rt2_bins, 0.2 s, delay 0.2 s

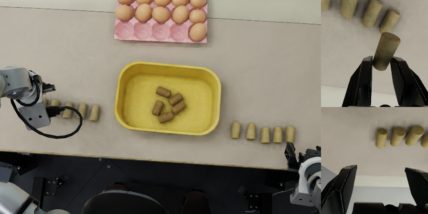R 243 -322 93, 62 -1 -79, 2 100 0, 60. L 295 282 87, 19 10 -98, -40 92 2, 20. Camera 85 -27 904, 25 3 -97, 13 -99 0

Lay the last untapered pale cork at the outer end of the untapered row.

0 128 128 128 128 128 128 68 125 138 112 130 127 118 226
